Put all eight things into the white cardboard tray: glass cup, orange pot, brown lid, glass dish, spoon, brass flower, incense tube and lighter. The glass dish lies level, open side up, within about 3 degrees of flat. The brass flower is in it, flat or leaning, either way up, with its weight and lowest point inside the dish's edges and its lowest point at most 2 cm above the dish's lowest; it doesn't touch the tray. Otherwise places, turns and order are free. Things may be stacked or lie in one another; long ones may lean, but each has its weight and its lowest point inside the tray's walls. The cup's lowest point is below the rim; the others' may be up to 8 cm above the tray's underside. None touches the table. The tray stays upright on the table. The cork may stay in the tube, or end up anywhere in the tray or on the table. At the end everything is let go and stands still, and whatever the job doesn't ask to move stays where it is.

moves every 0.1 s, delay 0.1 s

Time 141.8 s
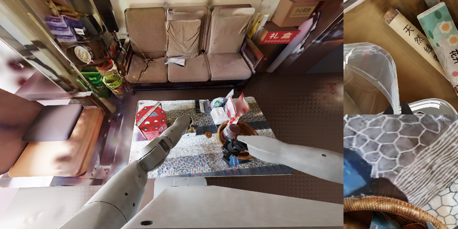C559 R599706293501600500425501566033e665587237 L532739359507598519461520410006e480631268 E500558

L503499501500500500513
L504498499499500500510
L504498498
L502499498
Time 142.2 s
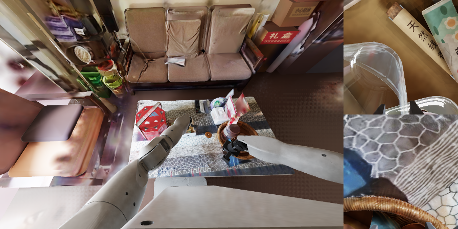C559 R599706293501600500425501566033e665587237 L533739360507598519461520410017e481630269 E500558

hold
hold
hold
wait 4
R498505514501504500511 L500495499
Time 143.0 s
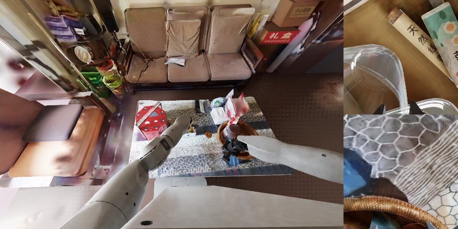C559 R599706293501600500425501566033e665588238 L533739360507598518461520410017e481630269 E500558

R495512527501507500511 L500491498
R493516535500509500507 L499489498
R489511525500506501500 L494495498
R491510525501506500512 L491492494
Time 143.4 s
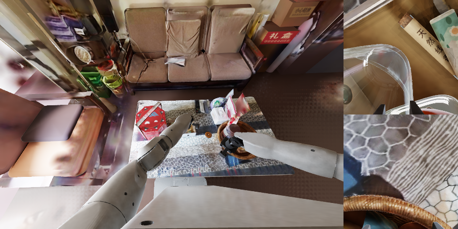C559 R598711301501600500430501572042e661592242 L536733360509598519461521410017e478631268 E500558

R494513529500507500512 L491485492
R496517535500509500507 L491480493
R492510527500506500500 L491487495
R490510525500506500511 L489485492
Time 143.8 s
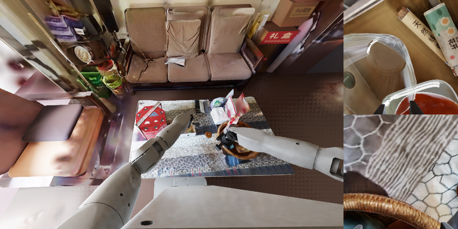C559 R595717313501600500439500579053e654599248 L534725359509598519461521410017e470634266 E500558

R491513529500508500511 L486479488498500502500
R496517534500509499507 L483473487e465502497
R493511525500506500500 L485482492499500501500e474500499
R490510525500506501511 L480485491498499501500
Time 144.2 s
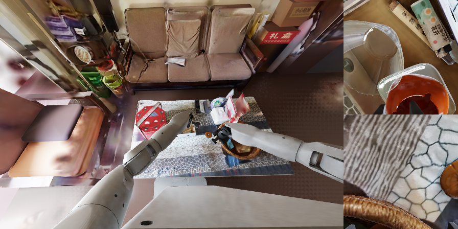C559 R593723324501600500447500585063e647605254 L531717354508598516460518410017e460635264 E500558

R491514527500507501511 L477482488498499502500
R496518533500509499507 L477476486499500501500
R492512524500506500500 L479487489
R489513524501506501512 L475492488498499502500
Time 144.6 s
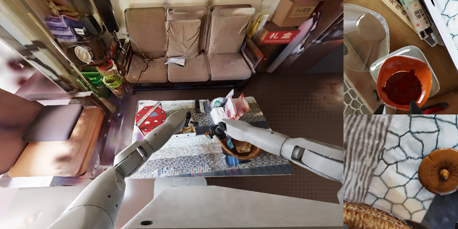C559 R592729333501600500455501589073e638610259 L524708351507599515460516410017e450635262 E500558

R490518525500508501511 L471492483497499502500
R496524529500509499507 L469488481
R492516519500506500500 L474494487498499501500
R489505509 L471499486498499502500
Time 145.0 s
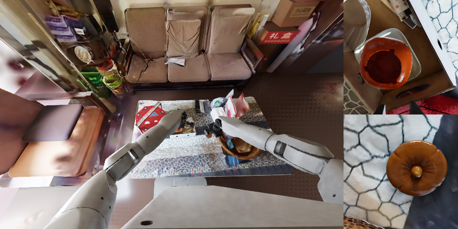C559 R591736341502600500464501593083e630615264 L516704346506599513460514409017e442635259 E500558

R492499503 L469497483498500502500
R502498502 L466496478497500501500
R504498502 L459500480497499502500
R502498502 L458503480497499502500
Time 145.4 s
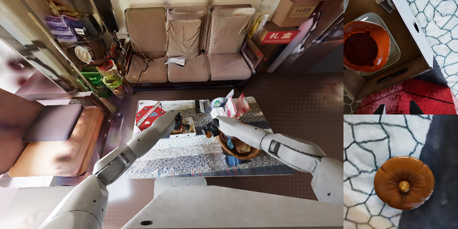C559 R588736343501600500465500594083e627617265 L504701340504599510460511409017e430634254 E500558

L460503479497500502500
L462503478497500502500
L462504479497500502500
L461504479497499502500
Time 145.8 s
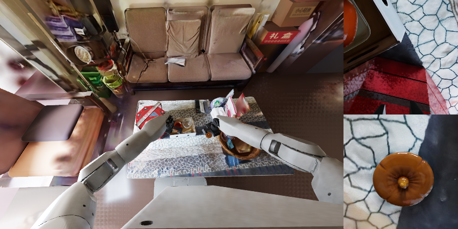C559 R589736343501600500465500594083e627616265 L492701333503600507460507409017e420633249 E500558

L461505479497499502500
L461506479497500502500
L465506480497500502500
L475504485
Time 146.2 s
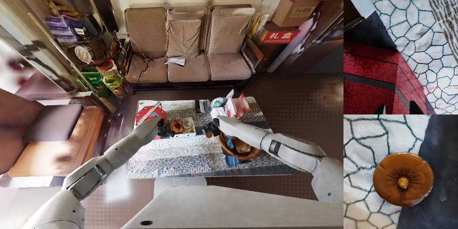C559 R589736343501600500465500594083e627616265 L479702327501600503460503408017e411630243 E500558

L481506488
L484507490499500500500
L485508489
L485507490498500501500
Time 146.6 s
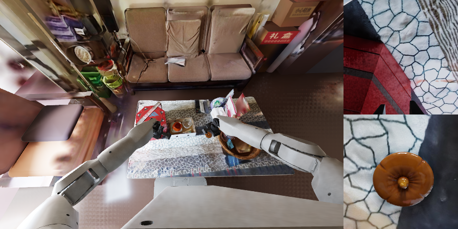C559 R589736343501600500465500594083e627616265 L472704322500600502460502408017e406628239 E500558

L487505493
L490504494
L491504494
L490505493
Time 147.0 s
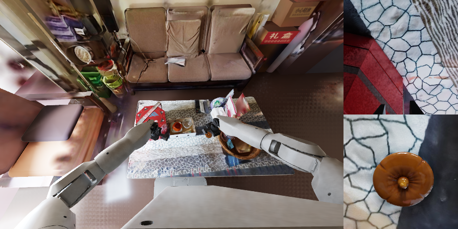C559 R589736343501600500465500594083e627616265 L468706321500600501460501408017e403627237 E500558

L491504493
L492503494499500501500
L494502496
L497502497
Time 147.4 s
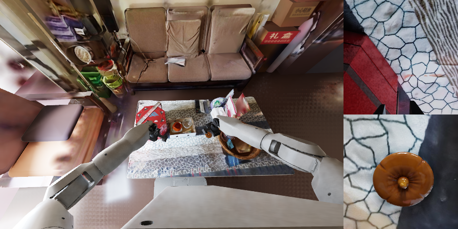C559 R589736343501600500465500594083e627616265 L466706320499600501460500408017e402627236 E500558

L498501497
L498501497
L498501498
L498501498
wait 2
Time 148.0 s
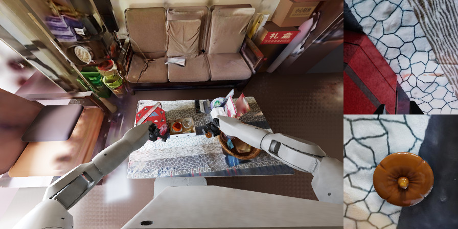C559 R589736343501600500465500594083e626617266 L466707319499600500460500408017e402627236 E500558

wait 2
R500514499
R500527498
R498531498
R492523495
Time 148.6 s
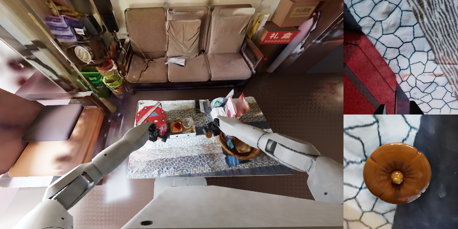C559 R591741345501600501466499594083e623618266 L466707319499600500460500408017e402627236 E500558

R493518495
R498516497
R501515498
R501511498
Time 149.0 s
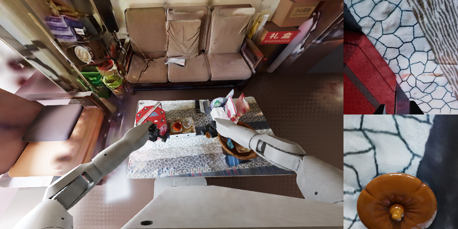C559 R589749344500600501466499594083e616622267 L466707319499600500460500408017e402627236 E500558

R499509497
R498509497
R497509498
R497506498
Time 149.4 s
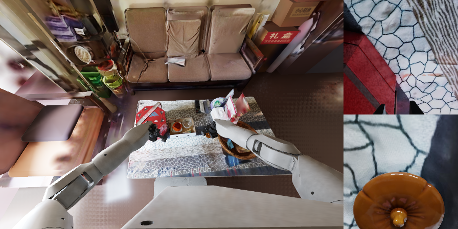C559 R589752344500600501466499594083e613624268 L466707319499600500460500408017e402627236 E500558

R498506497
R499507498
R500506497
R499503497499499500494
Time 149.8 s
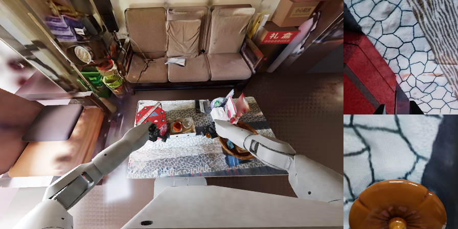C559 R589754344500600501466500594084e610625268 L466707319499600500460500408017e402627236 E500558

R499501498500499500494
R500501499500500499488
R500501498500500499488
R499500498500499500488
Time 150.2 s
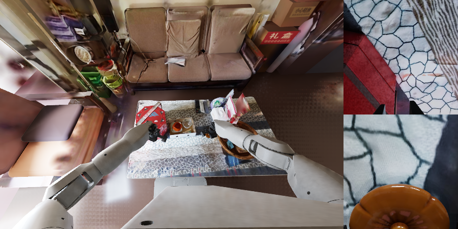C559 R589755344500600500466500594071e610625268 L466707319499600500460500408017e402627236 E500558

R499500499500499500488
R500500499500500500488
R499500499500500500494
R500500499500500500494
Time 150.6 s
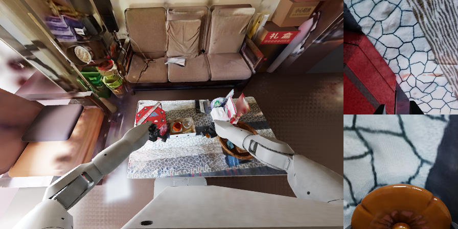C559 R589755344500600500466500594064e610625268 L466707319499600500460500408017e402627236 E500558

R500500499500500500494
R500500499500500500504
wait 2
R500493499
R500486499
R499472501
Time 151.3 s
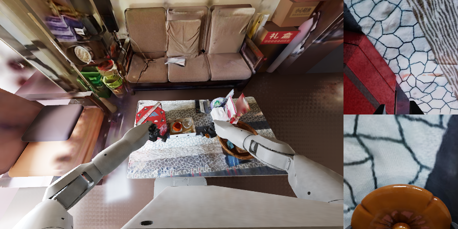C559 R587754343500600501465499594064e611624267 L466707319499600500460500408017e402627236 E500558

R503461504500499499500
R496452508500497500500
R487445514501496500500
R472449518502496500500
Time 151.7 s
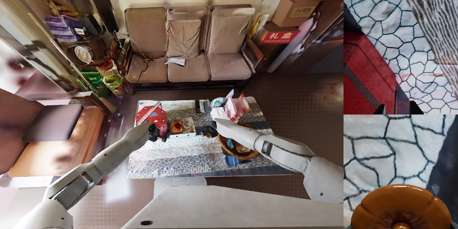C559 R586741341501600498462502593064e622619266 L466707319499600500460500408017e402627236 E500558

R460455519502496501500
R456469517501496501500
R458479515501496501500
R462483514501497501500
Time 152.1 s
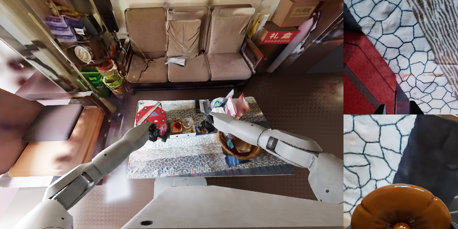C559 R573727346500600500457500591064e623615270 L466707319499600500460500408017e402627236 E500558

R463487513500497500500
R462490513500497500500
R460491514501497500500
R460492513501497500500
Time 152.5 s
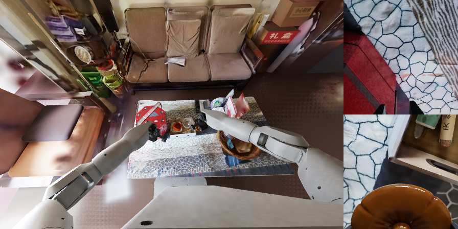C559 R556724350500600500453500588064e614616275 L466707319499600500460500408017e402627236 E500558

R462494513500497500500
R463495514500497500500
R462495514500497500500
R460495514500497501500
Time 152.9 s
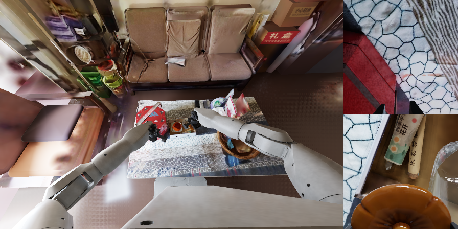C559 R544724353500600500450500587064e604618279 L466707319499600500460500408017e402627236 E500558

R460495513501497501500
R460496513501497500500
R462497512500497500500
R463497512500497500500
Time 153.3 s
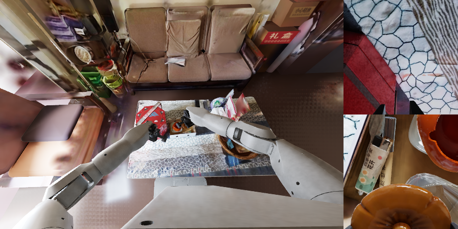C559 R529725357500600500447500585064e590619283 L466707319499600500460500408017e402627236 E500558

R474496509
R480498508501498500500
R485501508
R488502508500499500500
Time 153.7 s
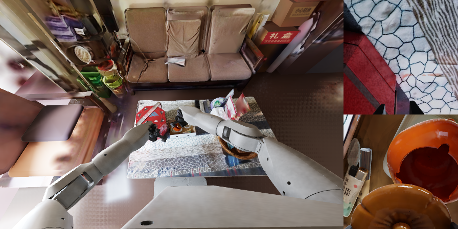C559 R519726358500600500444500583064e579619285 L466707319499600500460500408017e402627236 E500558

R487500507
R487498507
R488497506501499500500
R491497506
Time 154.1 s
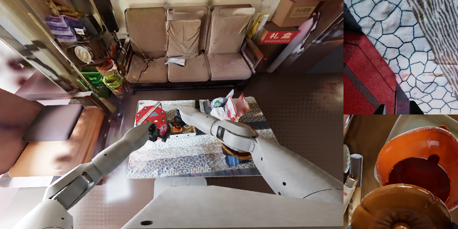C559 R515728359500600499443501582064e573619285 L466707319499600500460500408017e402627236 E500558

R493498506
R493498506500499500500
R493497506
R494496505
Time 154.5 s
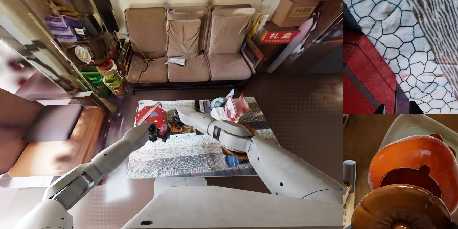C559 R513729360500600499443501582064e569619285 L466707319499600500460500408017e402627236 E500558

R497495505
R500495504
R501496504
R501495505
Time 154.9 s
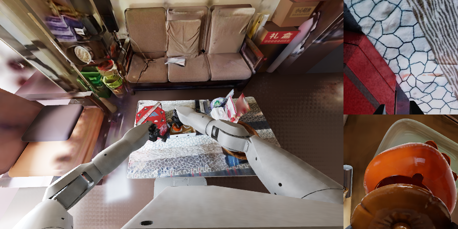C559 R512729360500600499442501582064e568619285 L466707319499600500460500408017e402627236 E500558

R500495504
R501496504
R500497502
hold
hold
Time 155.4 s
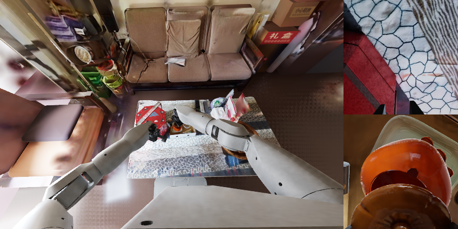C559 R512728361500600500442500582064e569619285 L466707319499600500460500408017e402627236 E500558

hold
R502506498505499504500
R504512497509498508500
R510511495506499506500
R515515491503499503500
R507512496505498505500
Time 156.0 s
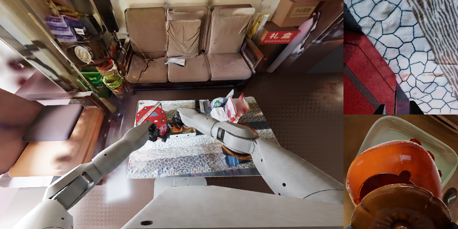C559 R513731361492599509441488580064e575621284 L466707319499600500460500408017e402627236 E500558

R500509497506498506500
R498505496503499504500
R500505497
R499505499501500502500
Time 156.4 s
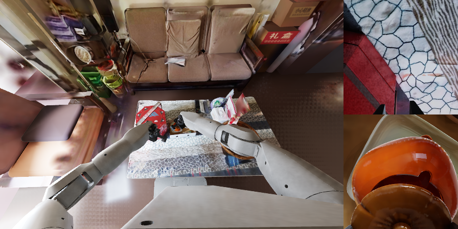C559 R515735360486598515440480578064e580623281 L466707319499600500460500408017e402627236 E500558

R498504500
R498505500
R498506500
R497504499500499500514
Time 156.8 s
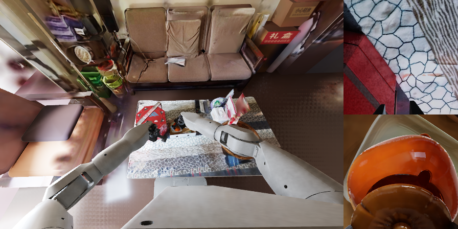C559 R515736362485598516441478578064e579623281 L466707319499600500460500408017e402627236 E500558

R496501498500499500510
R498500499500500500506
hold
hold
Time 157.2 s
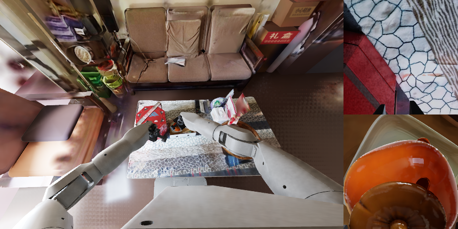C559 R514736361485598516440478577073e578623281 L466707319499600500460500408017e402627236 E500558

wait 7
R501493499
R501488498
R503478496
R509473497499500498500
R514462497496500496500
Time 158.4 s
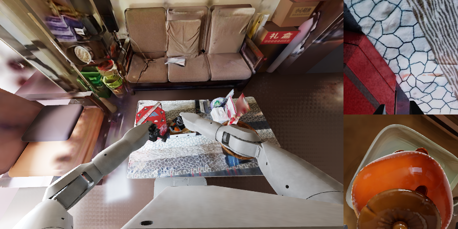C559 R513731358485598515439479577073e584622281 L466707319499600500460500408017e402627236 E500558

R513452498494500494500
R512447498495500494500
R513447497495500494500
R514464495496500496500
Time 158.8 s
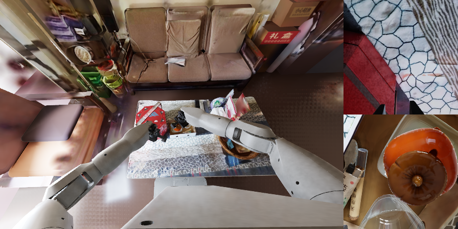C559 R518713355495600506438493578073e594617284 L466707319499600500460500408017e402627236 E500558

R515482496498500498500
R515492496498501498500
R513496492497500498500
R507495494
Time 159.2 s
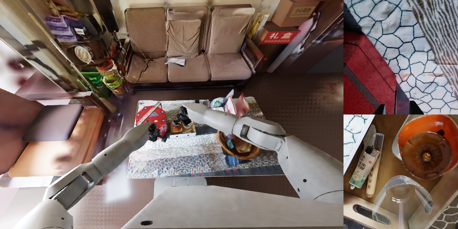C559 R524707354498600503439496579073e600613286 L466707319499600500460500408017e402627236 E500558

R506494496499500499500
R506495496498500498500
R506495496
R506495497
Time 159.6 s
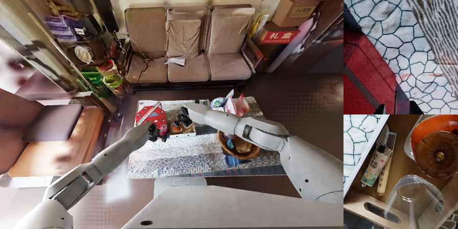C559 R525707352499600501439499579073e602613285 L466707319499600500460500408017e402627236 E500558

R505495499
R504497500
R501497500
R500497500
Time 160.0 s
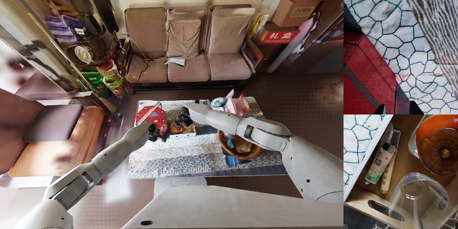C559 R526706351499600501439499579073e603613285 L466707319499600500460500408017e402627236 E500558

R500497501
R501498501
hold
hold
